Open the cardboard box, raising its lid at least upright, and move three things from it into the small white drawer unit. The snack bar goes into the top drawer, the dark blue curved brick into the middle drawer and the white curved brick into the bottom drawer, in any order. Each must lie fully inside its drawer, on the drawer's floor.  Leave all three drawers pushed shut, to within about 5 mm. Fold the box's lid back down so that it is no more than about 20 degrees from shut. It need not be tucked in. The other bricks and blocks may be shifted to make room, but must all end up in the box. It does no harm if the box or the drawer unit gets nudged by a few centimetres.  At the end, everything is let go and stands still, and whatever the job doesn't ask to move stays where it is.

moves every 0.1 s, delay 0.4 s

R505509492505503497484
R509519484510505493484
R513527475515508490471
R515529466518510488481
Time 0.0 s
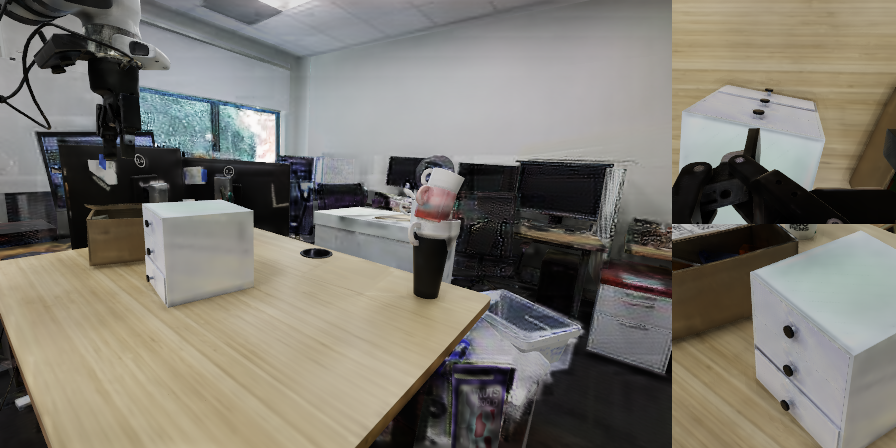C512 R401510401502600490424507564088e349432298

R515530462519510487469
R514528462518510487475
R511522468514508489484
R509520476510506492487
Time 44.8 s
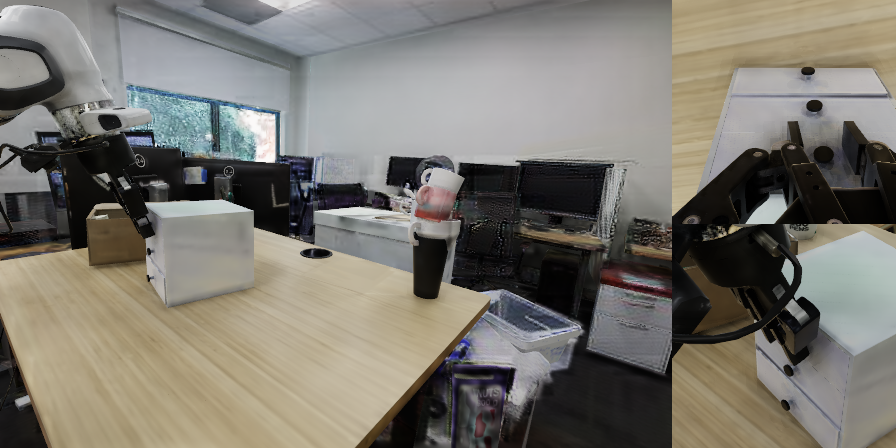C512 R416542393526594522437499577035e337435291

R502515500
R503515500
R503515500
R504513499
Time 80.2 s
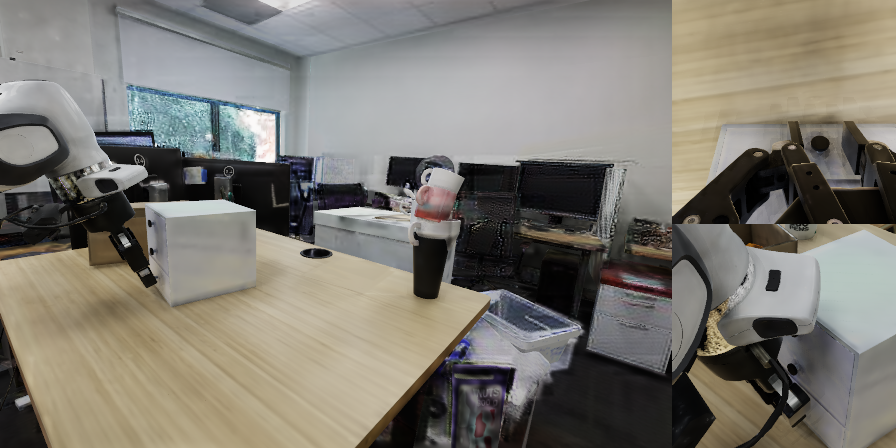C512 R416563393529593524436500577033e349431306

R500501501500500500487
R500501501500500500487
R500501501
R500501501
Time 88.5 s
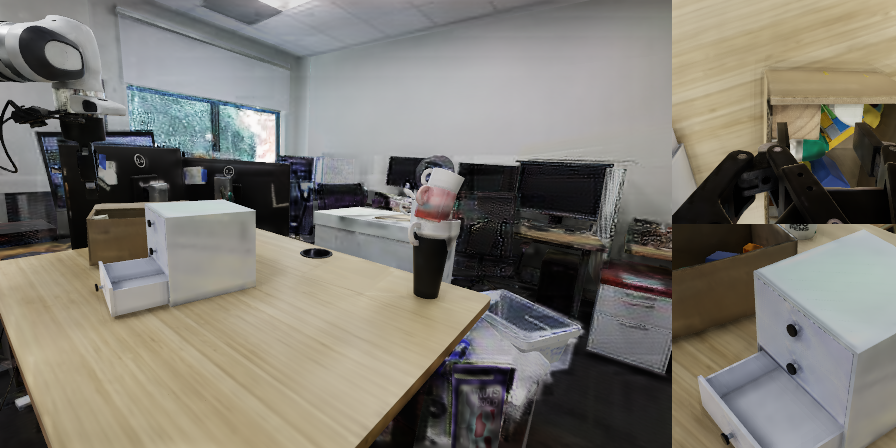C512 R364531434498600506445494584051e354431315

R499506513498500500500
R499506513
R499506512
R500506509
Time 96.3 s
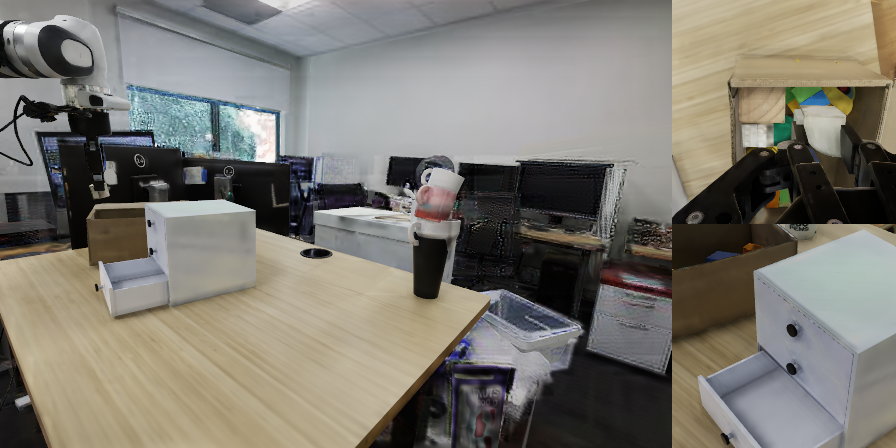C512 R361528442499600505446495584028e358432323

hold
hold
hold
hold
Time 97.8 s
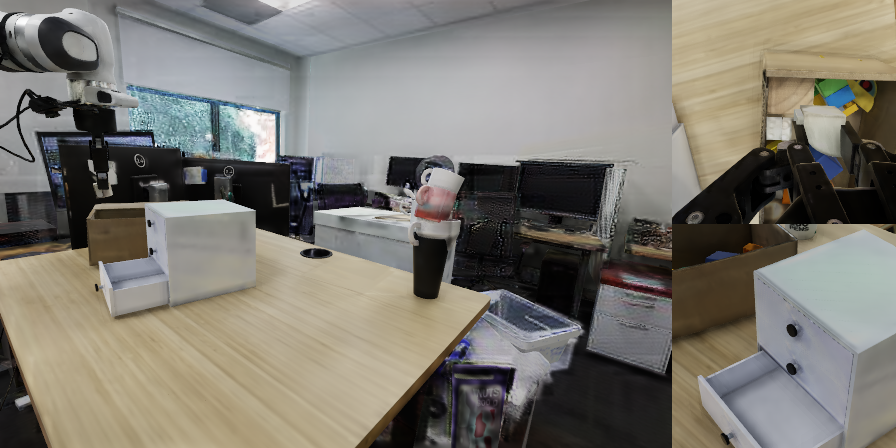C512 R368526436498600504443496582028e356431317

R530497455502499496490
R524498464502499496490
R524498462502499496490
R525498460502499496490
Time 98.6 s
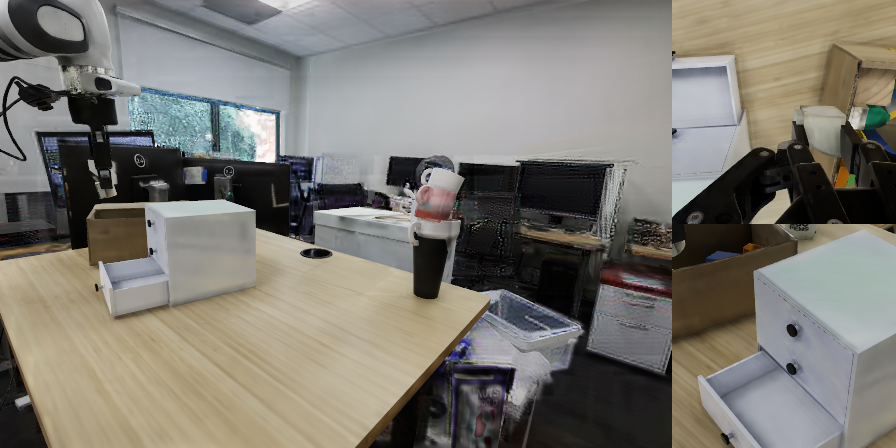C512 R383523417503600505440498580028e350431300

R531498455502498494490
R526499463501499494490
R527506462501499494490
R529513462501498493490
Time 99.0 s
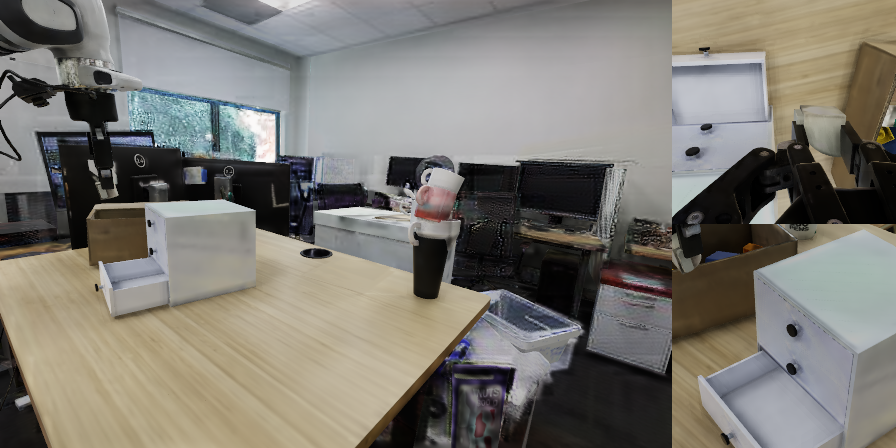C512 R390522408504600507439497579028e347433293

R533518459501498493490
R532529465501498493490
R529538473502499493490
R525545479502499493490
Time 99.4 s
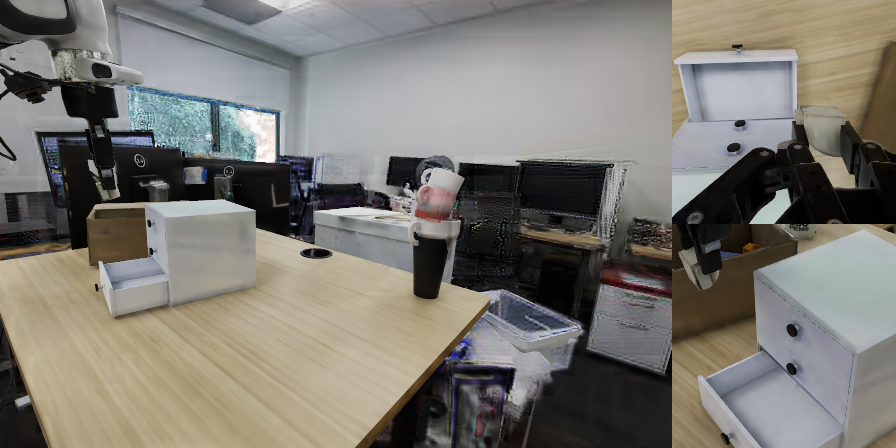C512 R396522400504600508438497578028e344434287

R521550485501499494490
R518552489501499495490
R517552492501499495490
R515539494500499496490
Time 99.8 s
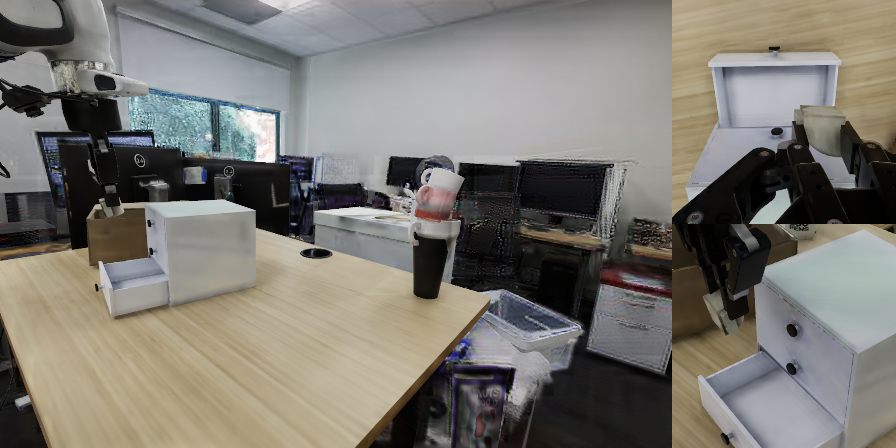C512 R403530391506599508437498578028e343435285

R514536495500499496490
R514532496501499496490
R514531497501499496490
R513529496501499496490
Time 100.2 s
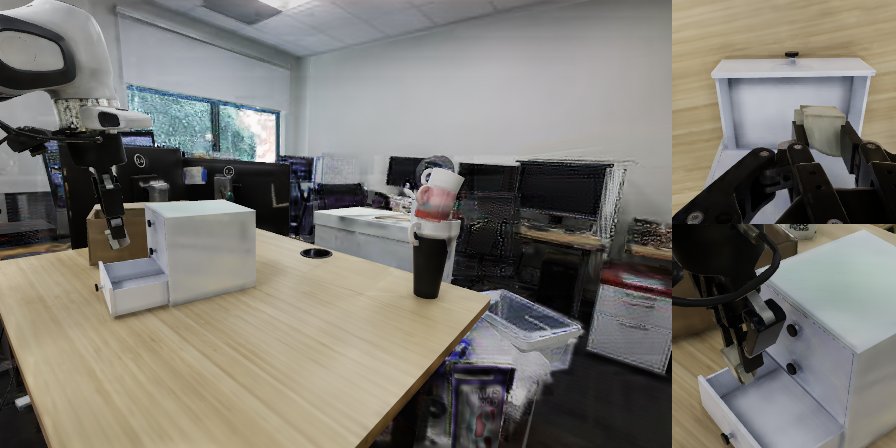C512 R406544389507599508437498578028e345434288

R512526496500499496490
R510521496500499496490
R509518497500499496490
R508515497501499496490
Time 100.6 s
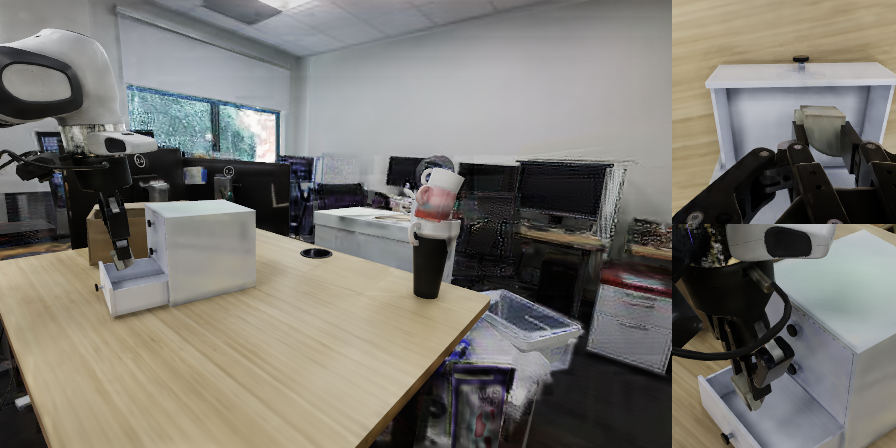C512 R408552389507599508437498578028e348432294

R508514497501499496490
R508514497501499496490
R508514497501499496490
R507511496501499496490
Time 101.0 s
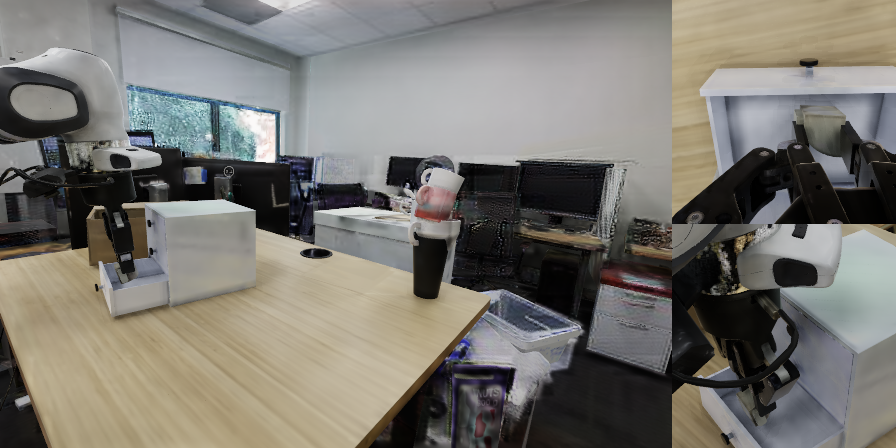C512 R408557389507599508437498578028e351432297

R506508496501499496490
R506505496501499496490
R506503496501499496490
R506503496501499496490
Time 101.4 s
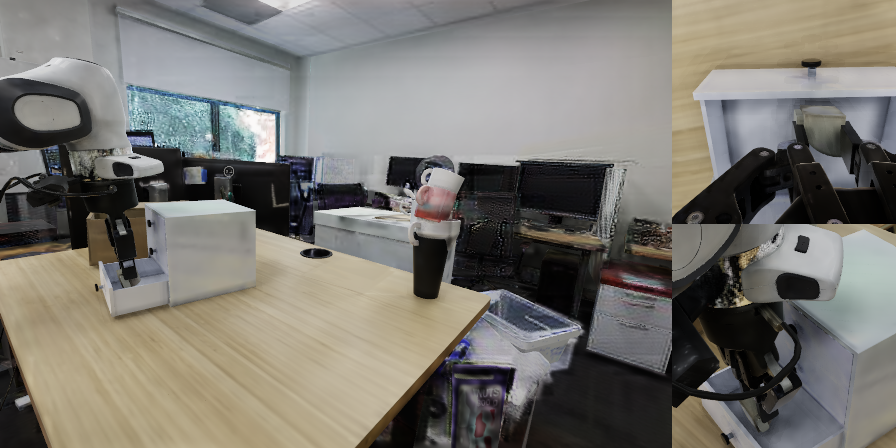C512 R409560389507599508437498578028e352431300

R506503496501499496490
R504503496501499496490
R502502497
hold
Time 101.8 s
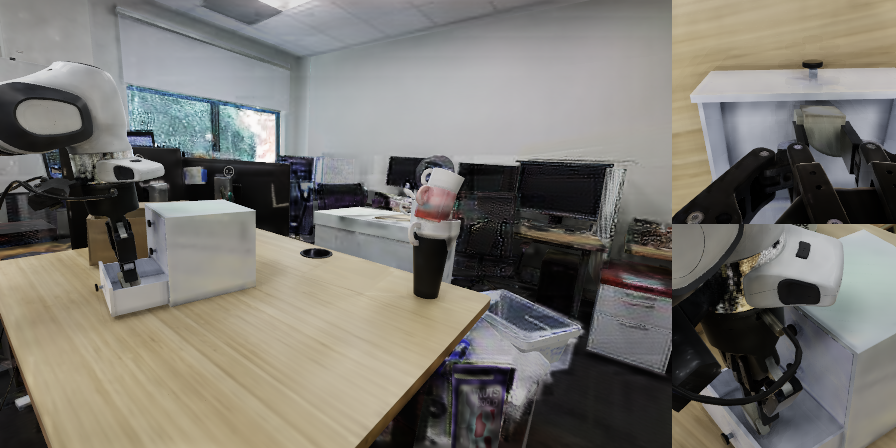C512 R409561390507599508437498578028e353431301

hold
R499498499
R498498499
R499499499
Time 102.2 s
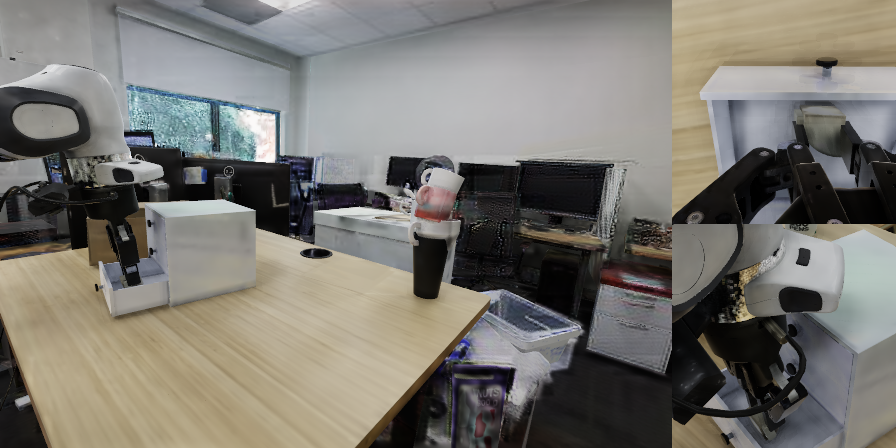C512 R411562389510599509436500576028e353431301

R499499499
hold
hold
hold
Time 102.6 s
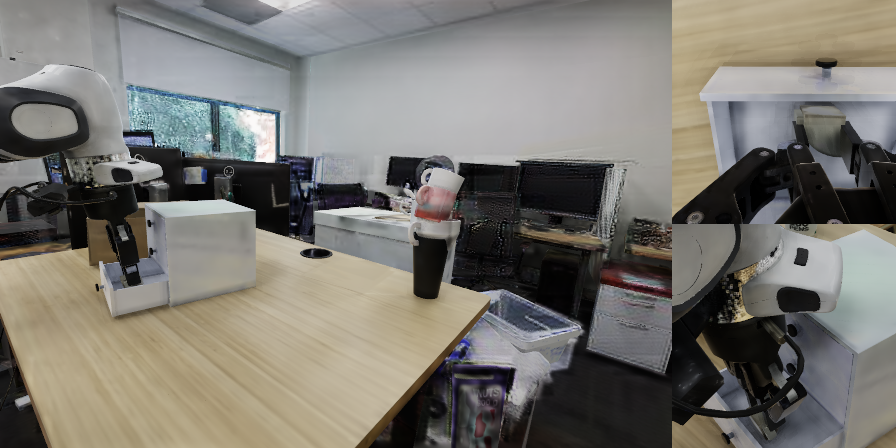C512 R411562389511599509436500577028e352431301

hold
hold
hold
R500500500499500500522
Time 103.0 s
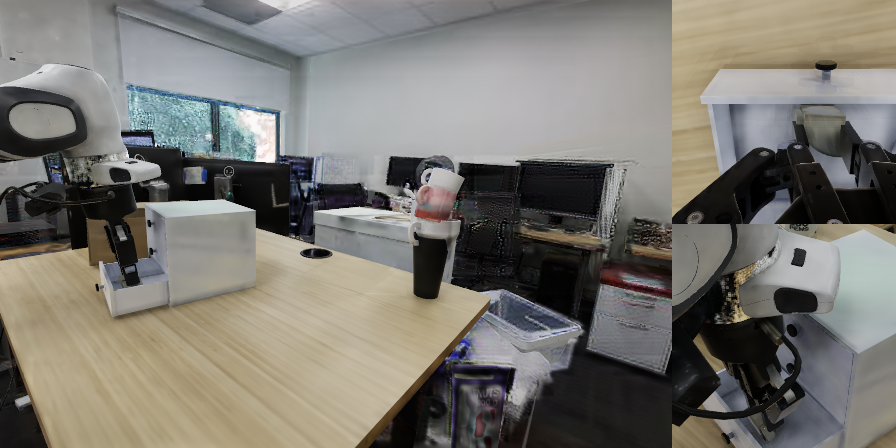C512 R411562388511599509436500577028e352431300

R500500500499500500522
R500500500499500500522
R500500500500500501515
R500499500500500501506
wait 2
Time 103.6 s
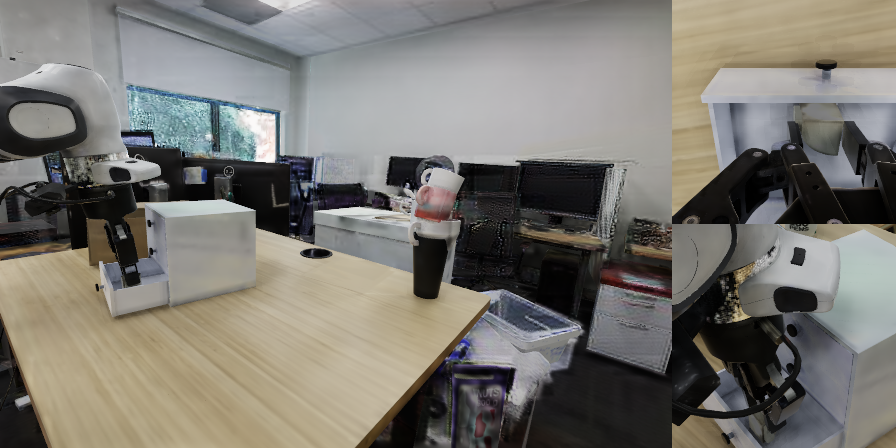C512 R411561388511599509436500577044e352431300

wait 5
R498477500
R496454499
R485452491501500500492
R473458482502499499492
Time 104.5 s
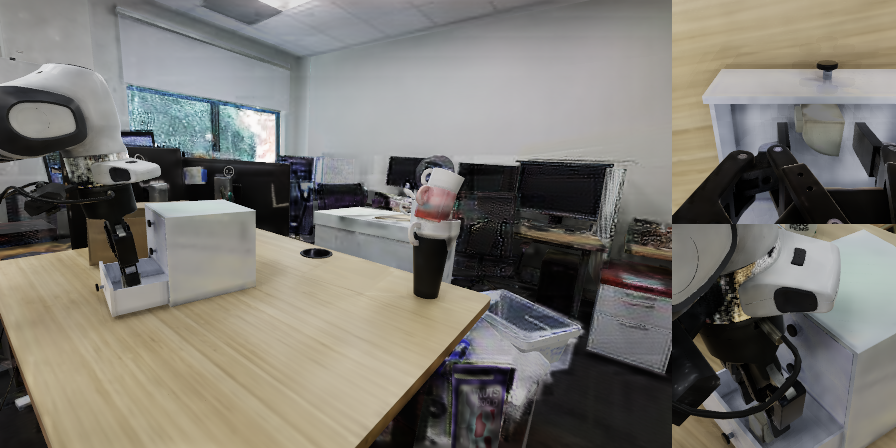C512 R411561388511599509436500577050e351431299

R465473476502498499495
R460495472502498499493
R459513470503499499493
R462523471502500498494
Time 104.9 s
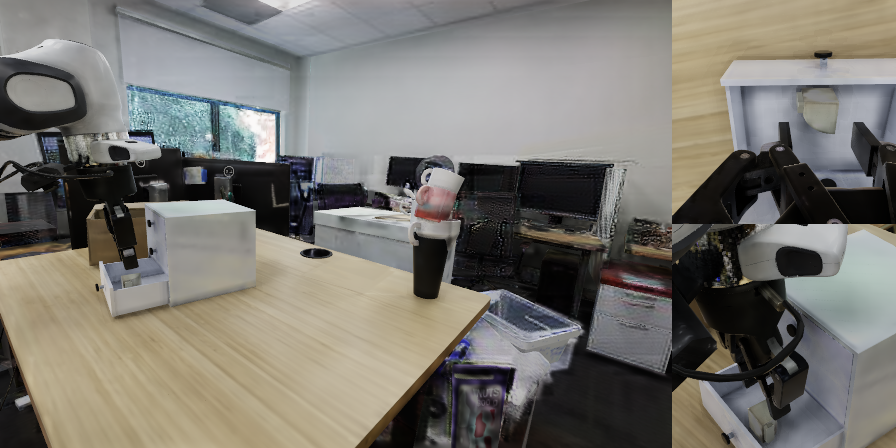C512 R410552387511599507437501578045e347433293

R475535481503501498500
R488542493503501497500
R498544502504501497500
R511536515505501495500
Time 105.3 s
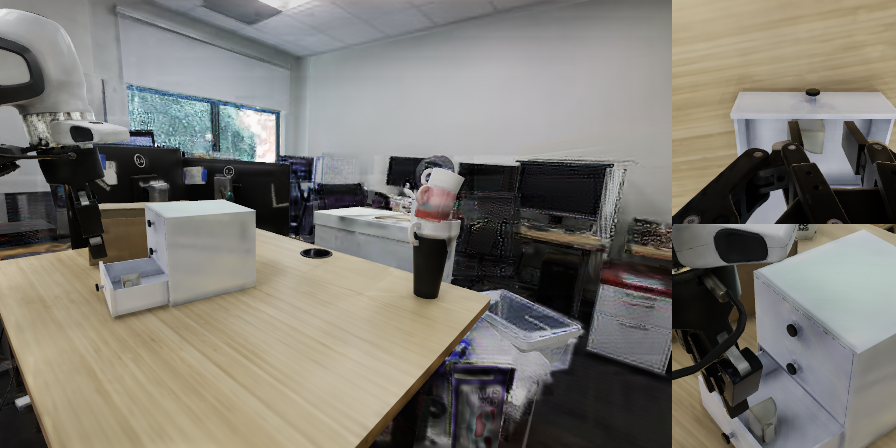C512 R401548380511599508436501577035e339438280

R523526525507501493500
R523517523506501494500
R528513525506501493500
R529509527506500492500
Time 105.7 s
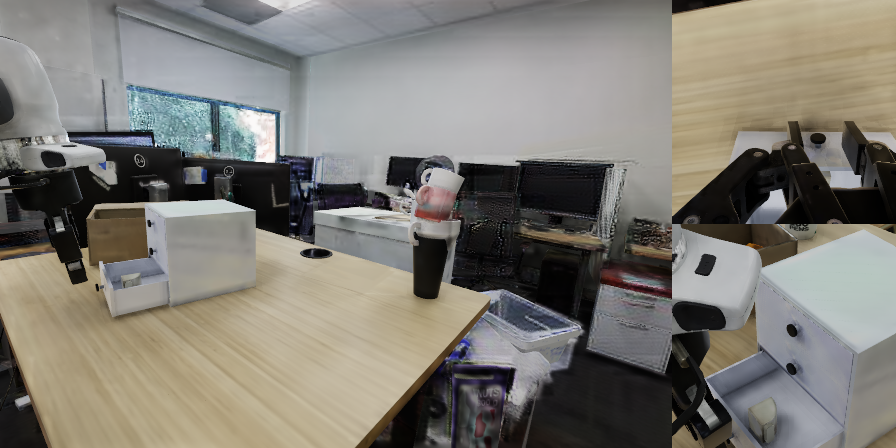C512 R397559377513599511436500576035e338438279

R526506526505500492500
R524506525504500493500
R521506525504500494500
R519506524504500495500
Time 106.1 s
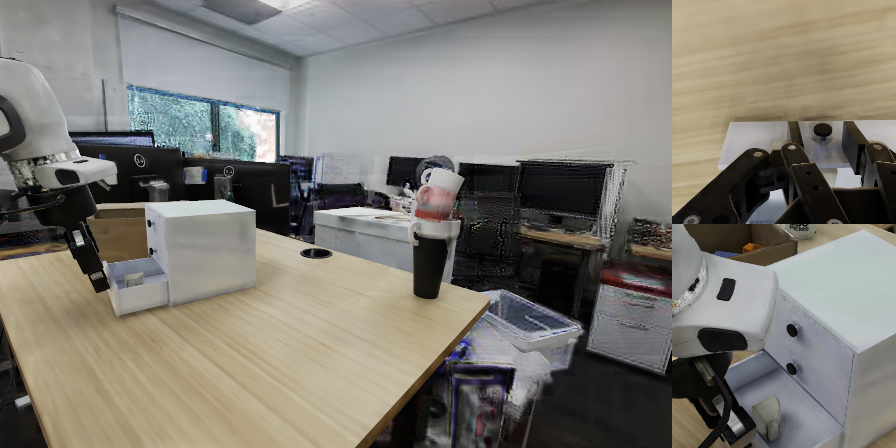C512 R403561381519597517436499577035e341435288

R516506522504500496500
R512506519503500497500
R509505517502500498500
R507505516
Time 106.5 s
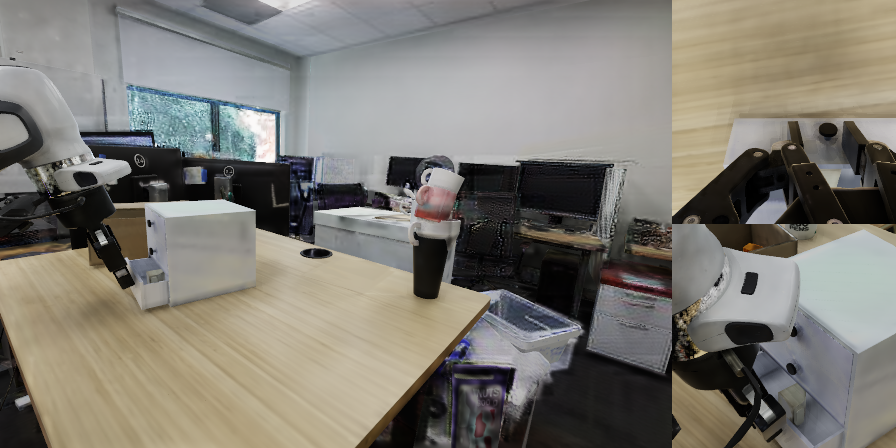C512 R411562386525595520437500577035e343433296

R507504516
R507504516502499499500
R507505516503499499500
R505505515
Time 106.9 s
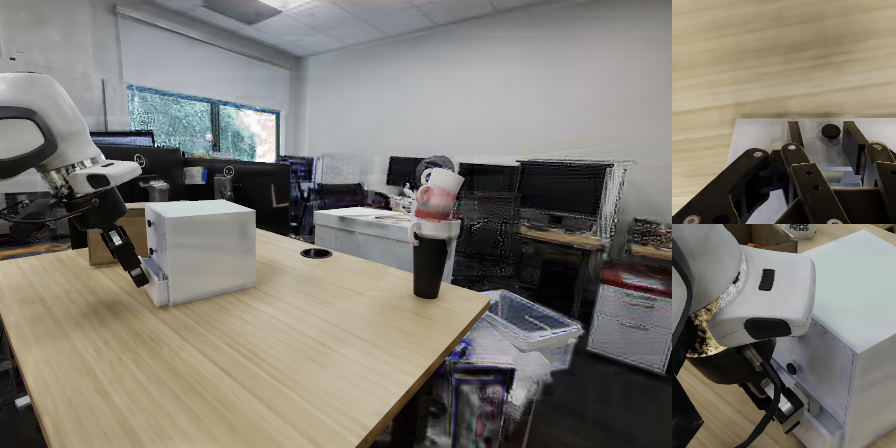C512 R415562390528594521437501578035e346432302

R502505512
R500505511
R499504510
R499504509
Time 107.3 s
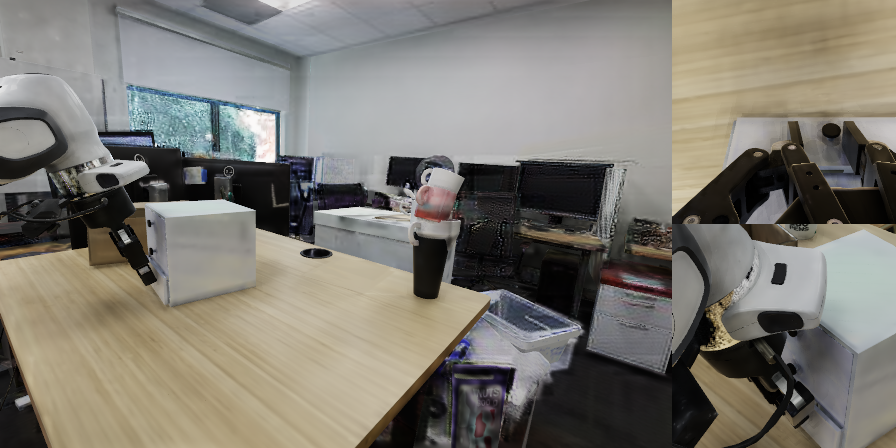C512 R417562391529593522437501578035e347432305

R498504509
R498504507
R499503505
R500502503
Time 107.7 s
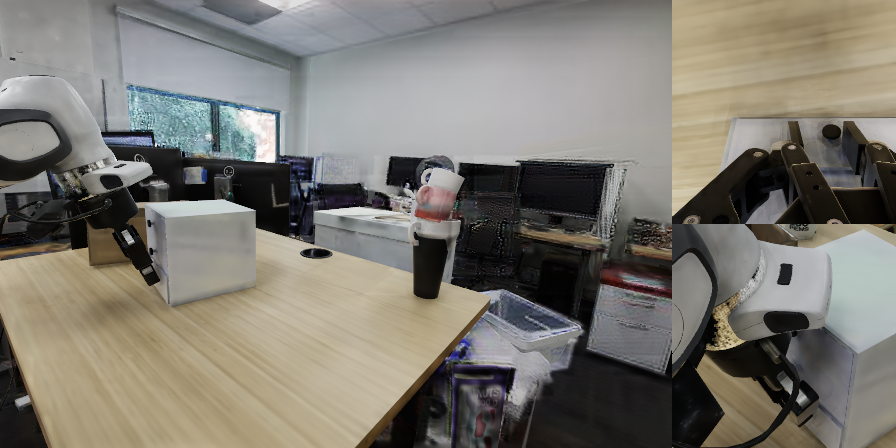C512 R418562392529593523437501578035e348431306

hold
hold
R501498500
R501498500
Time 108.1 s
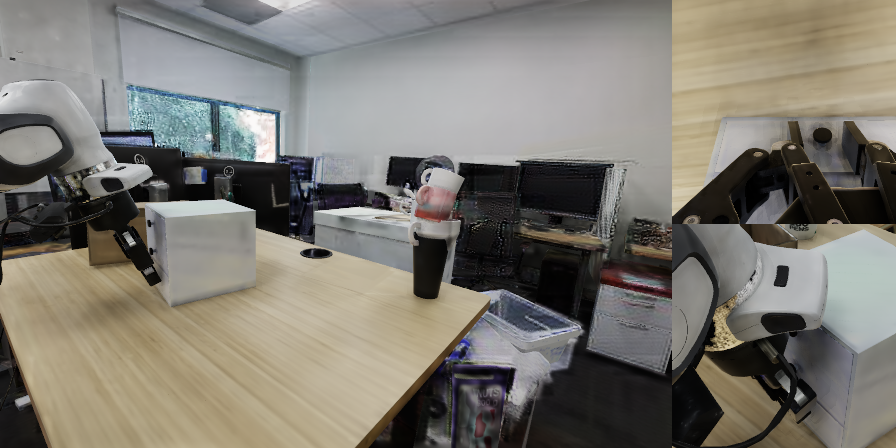C512 R417563394529593524436500577035e350431308

R501498500
R501498500
R501498500
R501498500
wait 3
R486481492500495496500
R472463485501491492500
R453451489501486489500
R438447491501484487500
R430449496501484487500
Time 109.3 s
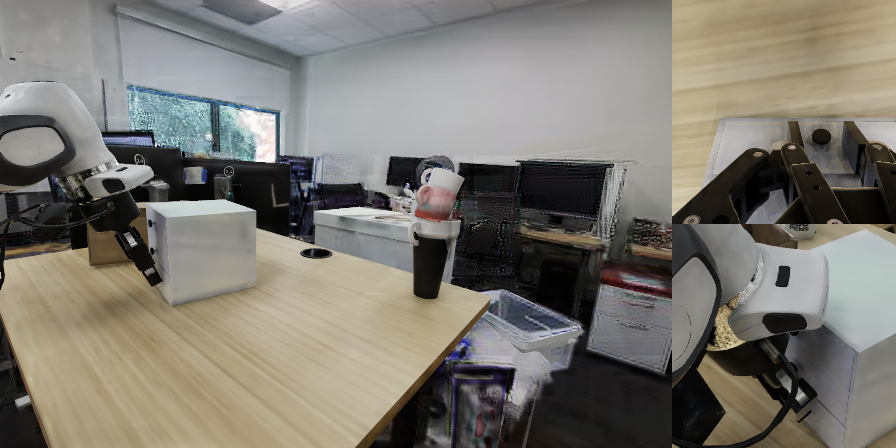C512 R417563395529593524436500577035e348432305

R428454500502485488500
R429459504502486488500
R430463507502486489500
R439471508501487491500
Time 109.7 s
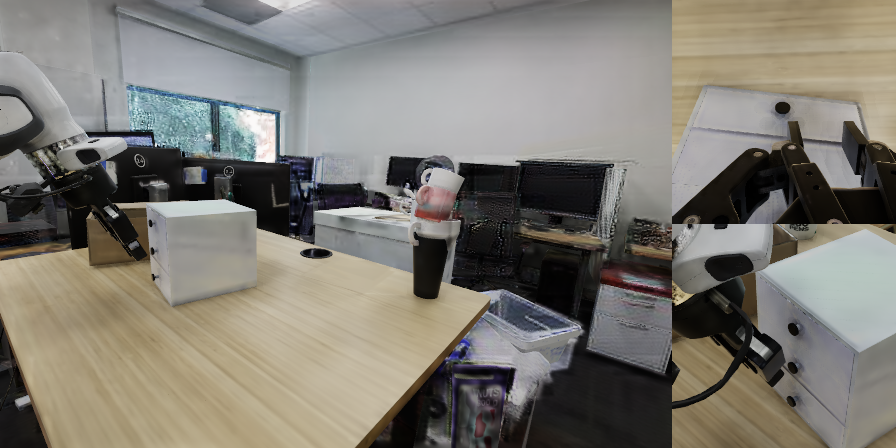C512 R407550397535589530427506568035e339435292

R447476510500489492500
R453480513499490494500
R465488510498493496500
R467492515498493496508
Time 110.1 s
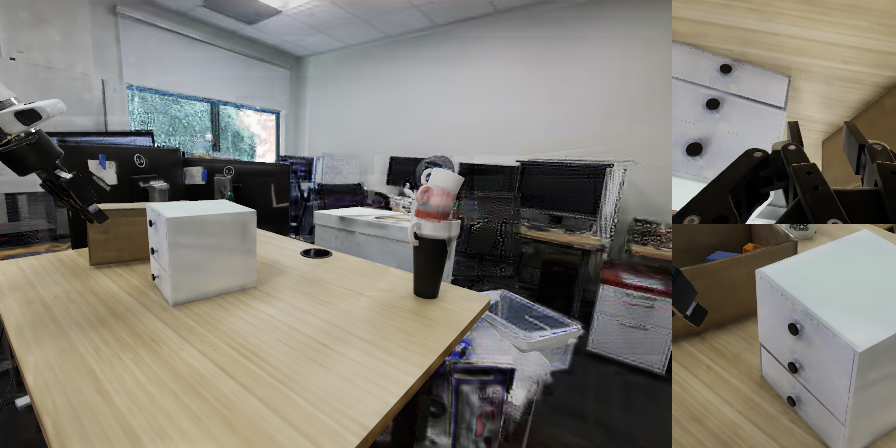C512 R387536402541582539418515556035e330444273

R466495520498492495508
R462496525498490494505
R470499522498492495500
R474503528498492495508
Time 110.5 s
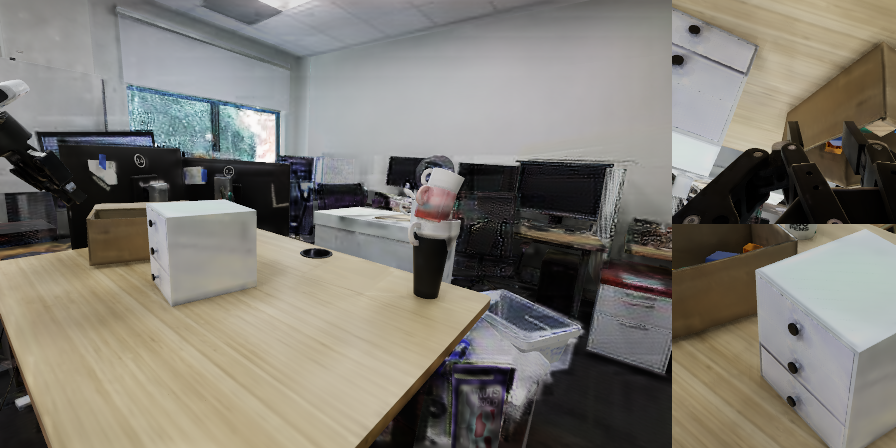C512 R374528408544577546414522547037e328448267

R477506535499491495509
R475508542499490494508
R479509536498492496500
R480512538498492496510
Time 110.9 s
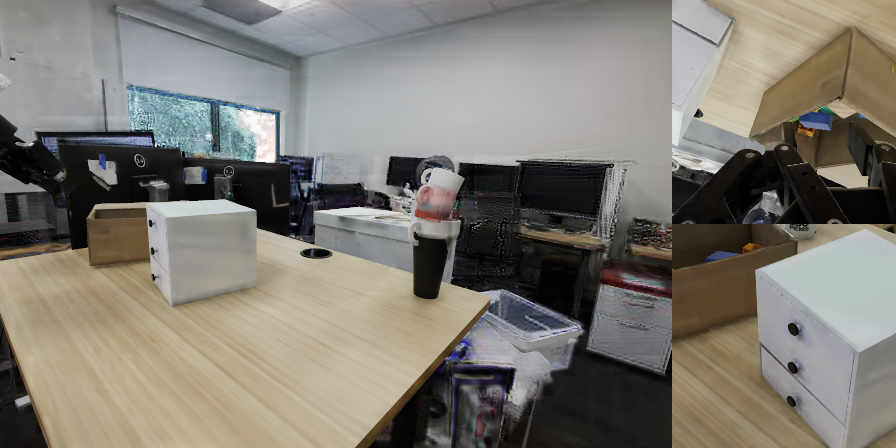C512 R365525414546574550412528539043e326447271

R481513541499492496510
R480515546500491495508
R483514538499493497500
R484514539499493497511e495494546
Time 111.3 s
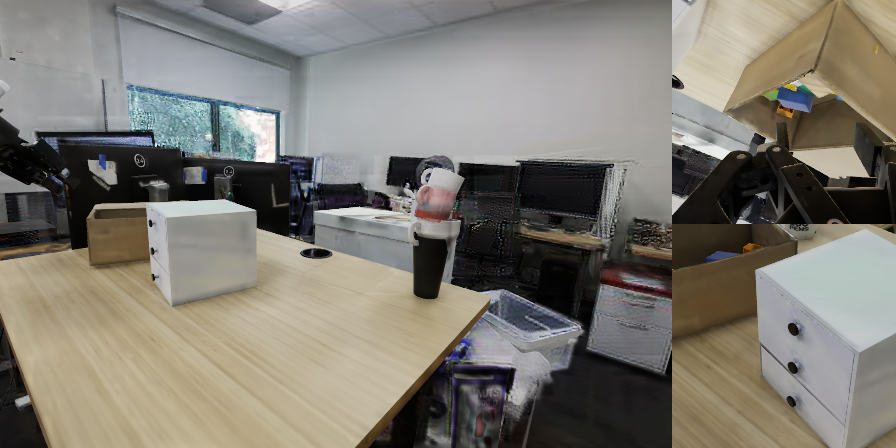C512 R360526423547570554412534532053e322445279

R482513541500492497511
R480514546500490496509
R483512538500492497500
R484512539500492497510
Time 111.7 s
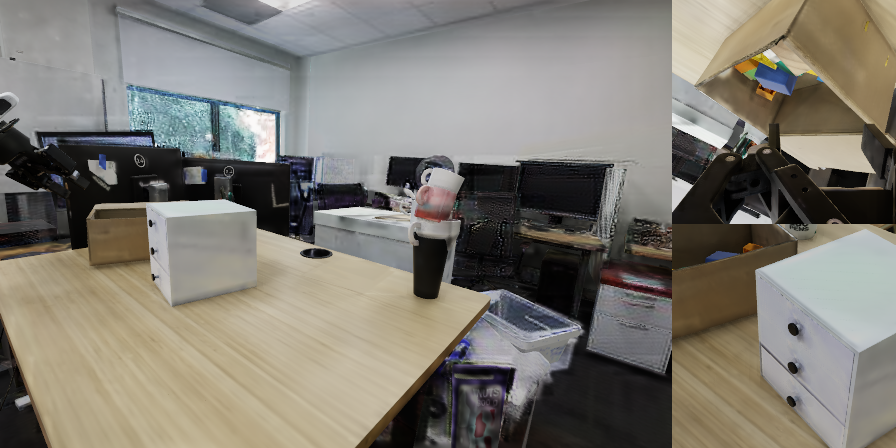C512 R356529436547567558412540525064e318444293

R482511541501492496510
R480512544501491495508
R483509538501493496500
R486509533501495497500
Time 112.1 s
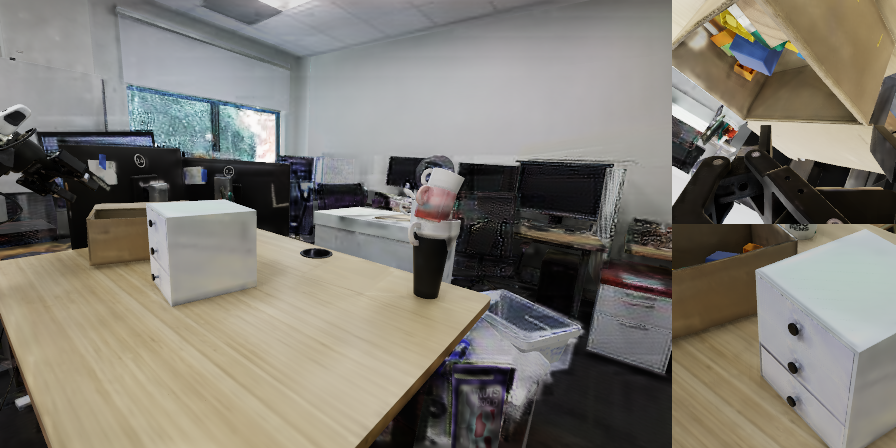C512 R352533447546564561412545518075e314445305

R488509528502497498500
R488509525502497498500
R489508522502498498500
R490506519502498498500
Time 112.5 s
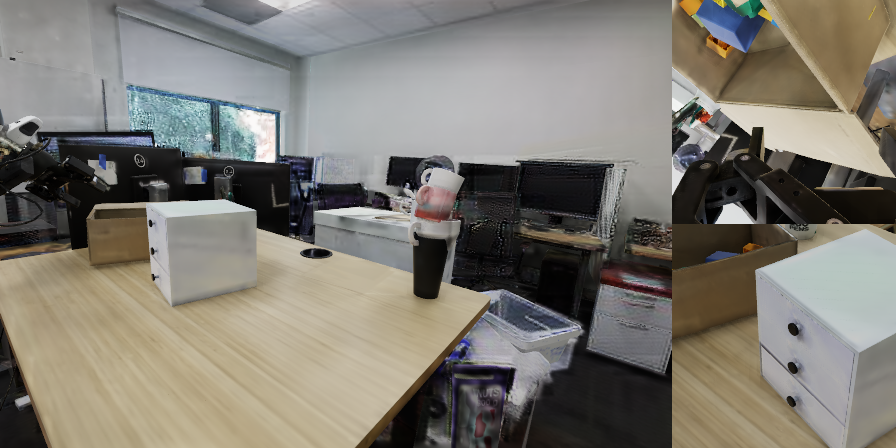C512 R348537457543563564413548511083e312447316

R491504516502499498500
R491503515503499498500
R492502514503499499500
R492502514503499499500
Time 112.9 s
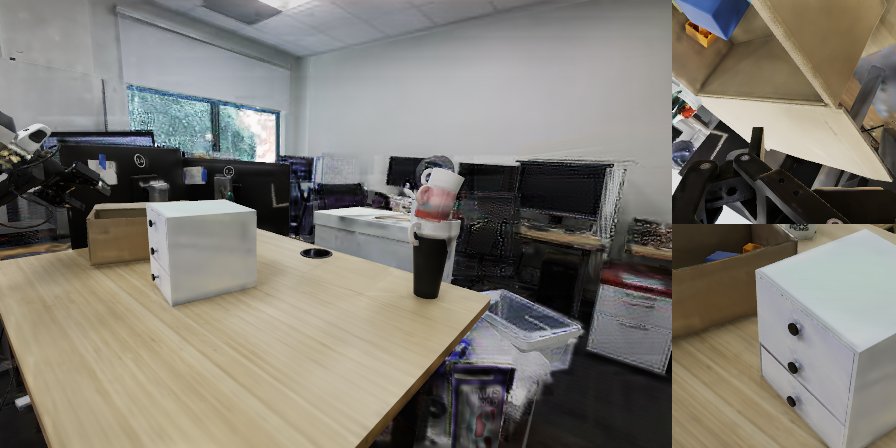C512 R346541463543563565413549510083e310450322

R492503514502498499500
R493501512
R493500509
R494498507
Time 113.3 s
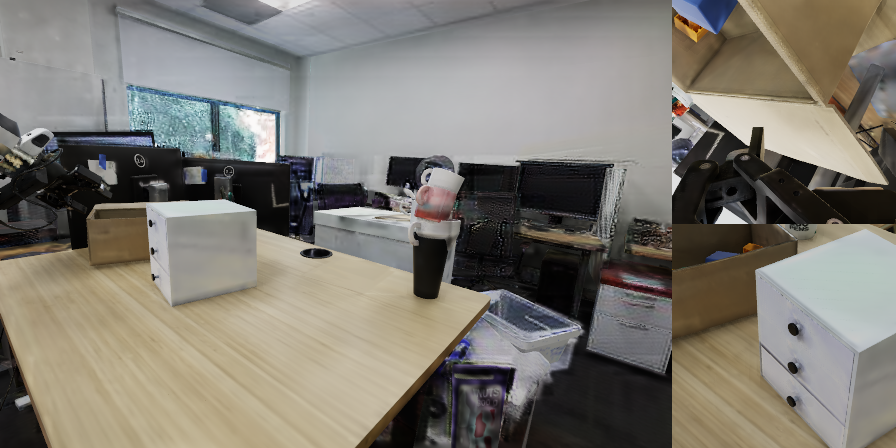C512 R345542465543563565414550509083e309451325

R494497506
R494497506
R494497506
R495498505
